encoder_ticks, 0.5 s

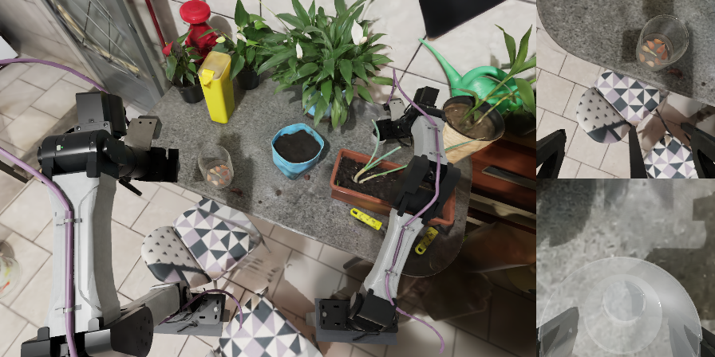R joints -19 150 135 -48 -16 -27, 590 -382 70, 51 11 -86, 21 -98 0, 66. L joints 12 75 90 -79 6 11, 276 271 307, 45 -1 -90, -1 -100 1, 90. Camera -15 14 832, 46 1 -89, 4 -100 1
1835,3753,3587,1500,1871,1738,66,2184,2901,3070,1150,2113,2169,90

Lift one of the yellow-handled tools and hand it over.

1835,3752,3583,1505,1869,1738,90,2184,2901,3070,1150,2113,2169,90
